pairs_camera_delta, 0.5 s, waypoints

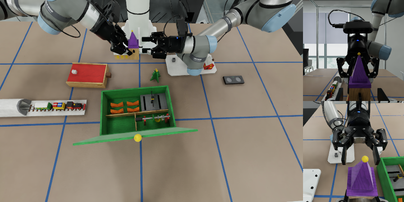R -101 -238 611, 61 30 74, 5 91 -41, 45. L -36 -249 593, -100 3 -6, -5 -91 41, 66. Camera 707, 5 -42 -91

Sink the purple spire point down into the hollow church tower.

R: position x=+0 y=+0 z=+0 grip=-40 | L: position x=-44 y=+1 z=-3 rotation rx=+0.0 ry=-0.1 rz=+0.0 grip=+1
